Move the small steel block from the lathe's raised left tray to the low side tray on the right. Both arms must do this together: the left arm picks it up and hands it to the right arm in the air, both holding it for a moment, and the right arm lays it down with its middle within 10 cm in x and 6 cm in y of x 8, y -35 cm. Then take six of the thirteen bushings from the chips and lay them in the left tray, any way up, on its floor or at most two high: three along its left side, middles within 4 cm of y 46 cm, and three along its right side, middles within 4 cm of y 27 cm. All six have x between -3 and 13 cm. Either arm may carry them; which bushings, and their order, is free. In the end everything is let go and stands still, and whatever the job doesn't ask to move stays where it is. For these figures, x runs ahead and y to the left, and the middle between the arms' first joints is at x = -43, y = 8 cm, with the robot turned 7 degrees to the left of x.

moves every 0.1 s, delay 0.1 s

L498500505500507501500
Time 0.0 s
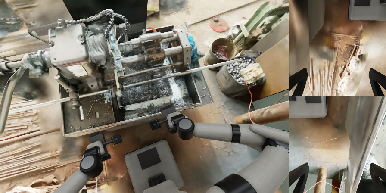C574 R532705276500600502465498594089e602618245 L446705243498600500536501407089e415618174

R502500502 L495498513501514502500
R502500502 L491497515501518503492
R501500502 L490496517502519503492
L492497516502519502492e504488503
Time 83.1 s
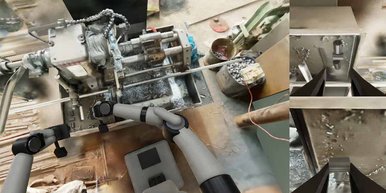C574 R441714290496598520403501477028e526636261 L398697265493596528403499477035e415615180

R495502500501499501516
R496501500501499501516
R499501502500499501515
R501502503
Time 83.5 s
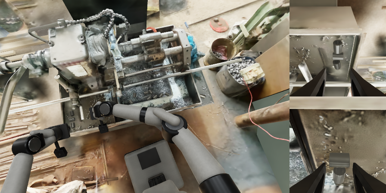C574 R441715290496598520403501477040e526637260 L398697265493596528403499477035e415615180

R502494501
R501484499
R501475497
R500469496
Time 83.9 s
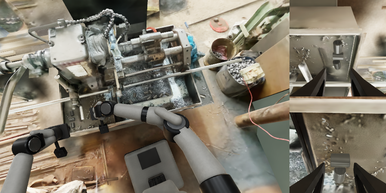C574 R441713289495598519403500476042e527636261 L398697265493596528403499477035e415615180

R500479499
R501492503
R501499503
R501500503
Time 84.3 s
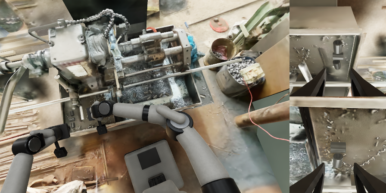C574 R441706288494598520403500475042e529632262 L398697265493596528403499477035e415615180

R500499502
R500499502
hold
R513500504501501500500
R527502507502501500500
R539505510502501500500
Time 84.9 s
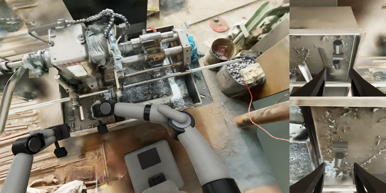C574 R443706289494598521403499476042e532632263 L398697265493596528403499477035e415615180

R540504512503501500500
R537502511
R535502509502499501500
R536502510502500501500
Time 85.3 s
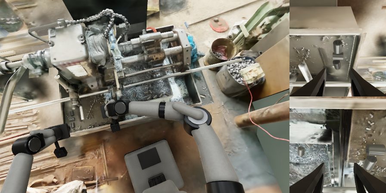C574 R459708292495597523403501477042e545630266 L398697265493596528403499477035e415615180

R537503510503500501500
R536503510503500501500
R537502511503500501500
R534503516503500501500
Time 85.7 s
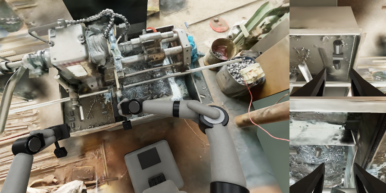C574 R473709295494596526403501477042e557626266 L398697265493596528403499477035e415615180

R532505520503500501500
R523508526503500501500
R516511529503499501500
R507515532503499501500
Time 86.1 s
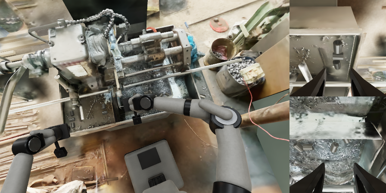C574 R484710305493595530402500478042e564625265 L398697265493596528403499477035e415615180

R500518531
R495514514
R493516506500498501500
R493519506
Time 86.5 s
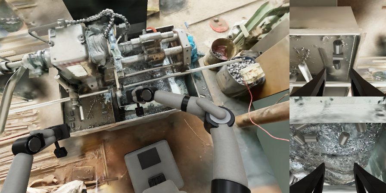C574 R486715316494594533402501478042e561628266 L398697265493596528403499477035e415615180

R495522507
R497514503
R495511499
R493510499
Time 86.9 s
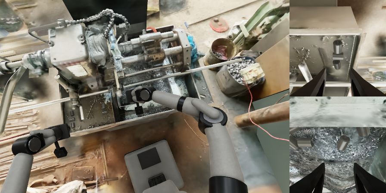C574 R485722318493594533403501478042e558633266 L398697265493596528403499477035e415615180

R496513499
R497511499
R496508499
R496506500
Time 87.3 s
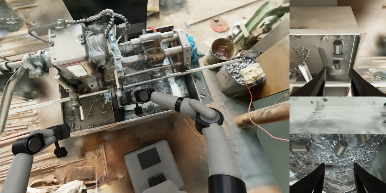C574 R484725318493594533403501477042e556635266 L398697265493596528403499477035e415615180

R496507499
R497507499
R497507499
R497505500
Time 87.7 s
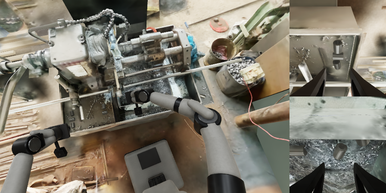C574 R483727318493594533403501477042e555636266 L398697265493596528403499477035e415615180

R497503500
R497501500
R498500500
hold
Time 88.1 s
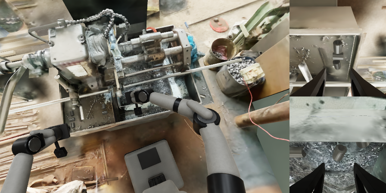C574 R483728318493594533403501477042e554637266 L398697265493596528403499477035e415615180

hold
hold
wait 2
R500507502
R499514505
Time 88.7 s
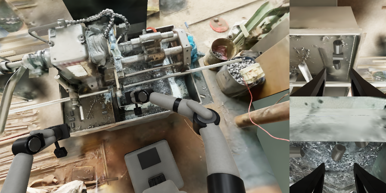C574 R482729319492594533403500477042e554637266 L398697265493596528403499477035e415615180

R499518505
R498517502
R497513502
R497511502
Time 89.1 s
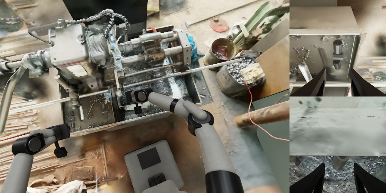C574 R482735321492594533403500477042e550641265 L398697265493596528403499477035e415615180

R498509502
R499509501
R499506500500500500460
R499503500500500500460
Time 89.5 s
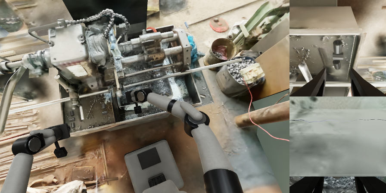C574 R482738322492594533403500477035e548643265 L398697265493596528403499477035e415615180

R501501501500501500472
R504501503501501500481
R505491499501501499481
R503481494500500500481
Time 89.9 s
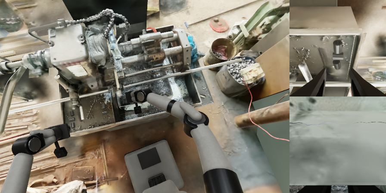C574 R482739322492594533403500477020e548643265 L398697265493596528403499477035e415615180

R503474490
R501466494
R502477497
R503492500
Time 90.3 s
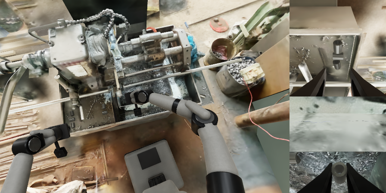C574 R481730317491594532403499476020e553639266 L398697265493596528403499477035e415615180

R505500501
R504501501
R504500501
R503500500
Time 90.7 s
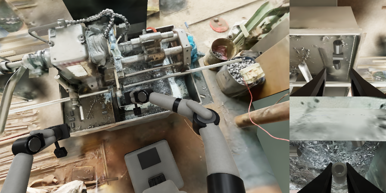C574 R481728318491594533403499476020e554637266 L398697265493596528403499477035e415615180

R503501500
hold
hold
hold
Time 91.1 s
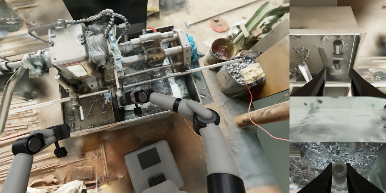C574 R482729318492594533403500477020e555636266 L398697265493596528403499477035e415615180

R503484498
R507469497
R508459492
R508458488
R501470476500499500490
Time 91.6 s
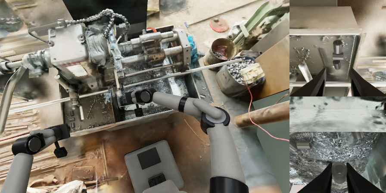C574 R484718314492594532403499477020e560631266 L398697265493596528403499477035e415615180

R497481472
R488488471499500499490
R480490472
R483492483
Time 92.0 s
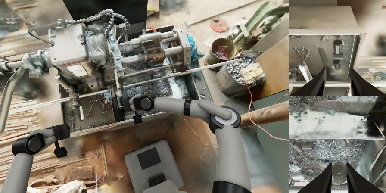C574 R483711303493595531403500477020e564625265 L398697265493596528403499477035e415615180

R476495482499498501490
R474497483
R467497481
R464498480499499500490
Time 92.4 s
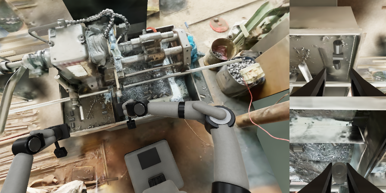C574 R474709296493595531403500477020e559626265 L398697265493596528403499477035e415615180

R464498481
R465498483498500501490
R465498483
R465499483
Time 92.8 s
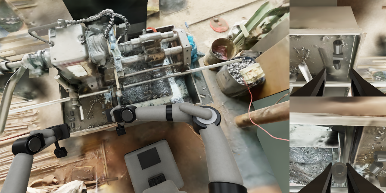C574 R461708288493595529403500475020e550629266 L398697265493596528403499477035e415615180

R465499482499500500490
R464498482
R467506487499500501490
R469514489
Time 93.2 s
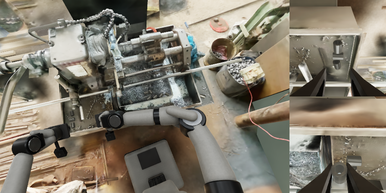C574 R449709282493596528403500476020e539632264 L398697265493596528403499477035e415615180

R481520497
R490520502
R495513504
R498509503
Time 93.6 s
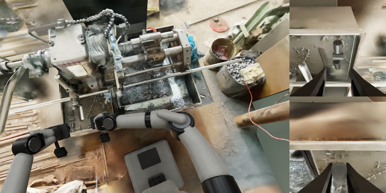C574 R443715281494596527403500477020e532637262 L398697265493596528403499477035e415615180

R497504501499499500516
R496502499499498500516
R498502501500499501515
R500501503
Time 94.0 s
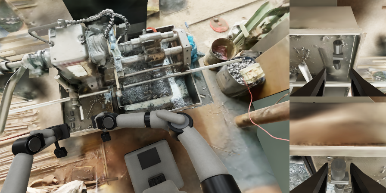C574 R443717281495596527403501477033e532638262 L398697265493596528403499477035e415615180

R501488500
R501476496
R504465492
R508458495
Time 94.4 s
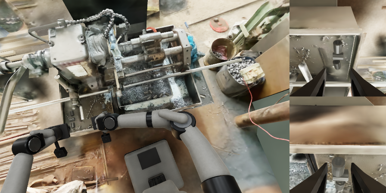C574 R444713279493596526403500476034e534636263 L398697265493596528403499477035e415615180

R514459498502501500500
R518462500503502500500
R510477500
R503490503
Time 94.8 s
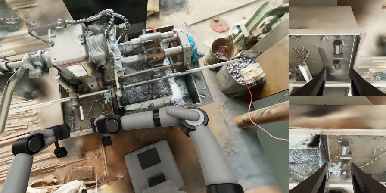C574 R449699276493596528403500476034e541628265 L398697265493596528403499477035e415615180

R500498504
R499499502
R499499502
R499499502
R499499502
R499499502
hold
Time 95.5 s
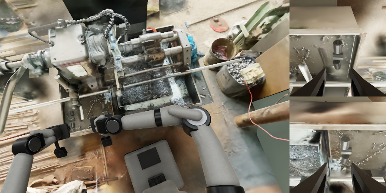C574 R449697277493596529403500476034e542626265 L398697265493596528403499477035e415615180

hold
hold
hold
hold
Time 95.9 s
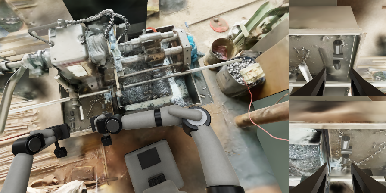C574 R449697277493595529403500476034e542626265 L398697265493596528403499477035e415615180

hold
hold
hold
hold
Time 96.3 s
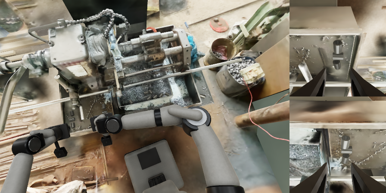C574 R449697277493595529403500476034e542626265 L398697265493596528403499477035e415615180

hold
hold
hold
hold
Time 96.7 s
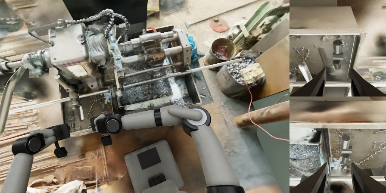C574 R449696277493595529403500476034e542626265 L398697265493596528403499477035e415615180

done
